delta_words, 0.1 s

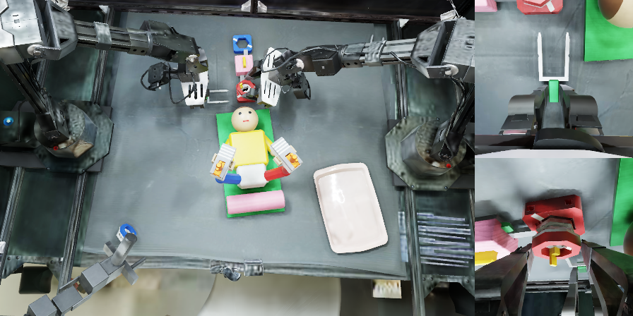R 39 868 451, -53 84 9, -15 1 -99, 43. L -86 875 427, 0 100 -1, 6 -1 -100, 13. Camera 909, 1 96 28, 100 -1 0

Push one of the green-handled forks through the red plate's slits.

R right 9 down 13 near 3 tipnear 1 tipright 2 close 43 L right 8 down 3 away 5 ccw 2 tipleft 1 close 13
